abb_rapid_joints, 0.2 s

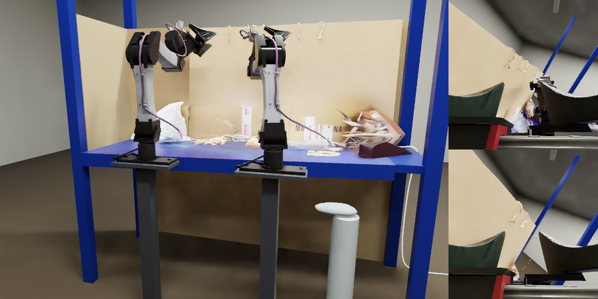R joints 19 108 85 78 37 -83, 479 -203 476, 63 -42 65, -77 -37 52, 80. L joints 0 86 67 60 30 -56, 422 125 479, 65 -49 58, -75 -49 44, 87. Camera -1009 -361 268, 94 28 -19, 28 -96 0
T_ROB_R: MoveAbsJ [18.8,108.1,85.1,77.7,37.3,-83.4], vmax, fine, tool0;
T_ROB_R: g_MoveTo 80.4;
T_ROB_L: MoveAbsJ [0.2,85.8,67.5,60.0,29.8,-56.5], vmax, fine, tool0;
T_ROB_L: g_MoveTo 86.8;

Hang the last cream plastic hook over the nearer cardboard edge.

T_ROB_R: MoveAbsJ [19.6,104.2,80.0,79.7,38.1,-84.8], vmax, fine, tool0;
T_ROB_R: g_MoveTo 86.9;
T_ROB_L: g_MoveTo 87.0;
